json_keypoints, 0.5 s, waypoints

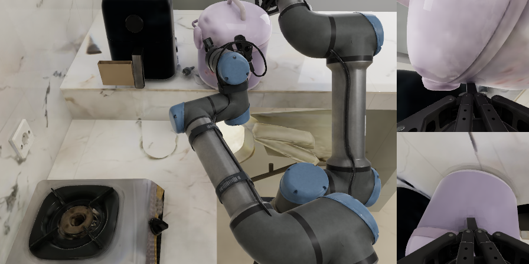R 76 -959 178, 55 38 -74, -76 60 -25, 0. L 258 -731 164, 18 -88 -43, -41 33 -85, 0. Camera 279 197 761, 1 -69 -73, -100 -2 0
{"right": {"points": [10.5, -1004.5, 266.9, 84.1, -964.7, 180.3, 68.9, -952.7, 175.2]}, "left": {"points": [236.4, -625.4, 216.2, 254.3, -728.1, 155.8, 262.5, -734.7, 173.0]}}

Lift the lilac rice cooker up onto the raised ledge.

{"right": {"points": [8.2, -1006.5, 269.3, 82.3, -966.5, 183.2, 66.8, -954.3, 178.0]}, "left": {"points": [238.7, -622.3, 216.0, 255.3, -725.8, 156.7, 263.4, -732.3, 173.8]}}
